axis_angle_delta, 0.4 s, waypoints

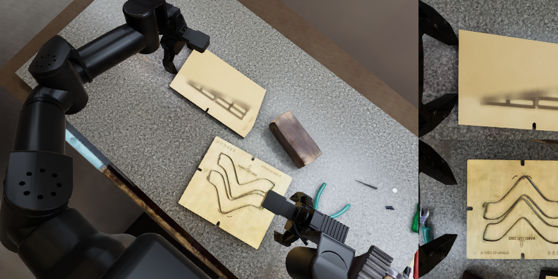R 334 -157 35, -2 9 -100, 97 25 0, 103. L 498 445 -5, 3 -14 -99, -97 -22 0, 103. Camera 204 34 930, 16 15 -98, 69 -72 0

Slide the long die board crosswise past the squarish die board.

right position: 0.0 -0.1 0.0; rotation: -0.32 -0.23 -0.92 0.5
left position: 0.0 -0.2 0.1; rotation: -0.77 -0.21 -0.60 0.4; gripper: 10.3
